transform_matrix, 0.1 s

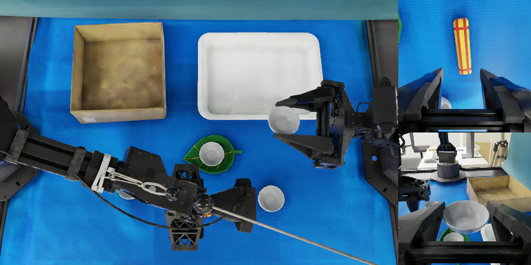R 31 -141 211, 11 99 0, 99 -11 -1, 53. L -117 30 75, -1 0 -100, -100 -1 1, 46. Camera -167 5 798, 28 0 -96, 2 -100 0
right matrix: 0.012 0.994 0.107 0.031 0.002 -0.107 0.994 -0.141 1.000 -0.011 -0.003 0.211; gripper: 0.053
left matrix: 0.006 -1.000 -0.010 -0.117 -1.000 -0.006 -0.002 0.030 0.002 0.010 -1.000 0.075; gripper: 0.046

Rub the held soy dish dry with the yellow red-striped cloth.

right matrix: 0.012 0.994 0.106 0.031 0.001 -0.106 0.994 -0.141 1.000 -0.011 -0.002 0.211; gripper: 0.012
left matrix: 0.046 -0.999 -0.001 -0.120 -0.999 -0.046 -0.002 0.034 0.002 0.002 -1.000 0.063
